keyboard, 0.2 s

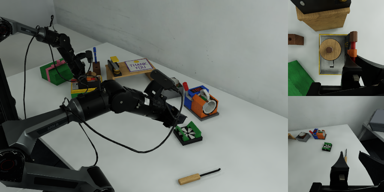R 86 474 642, 70 57 43, 53 -1 -85, 49. L -274 654 1138, 35 93 7, 19 0 -98, 17. Camera 738, 0 54 84, 100 1 0

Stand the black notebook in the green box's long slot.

L> f1 x17
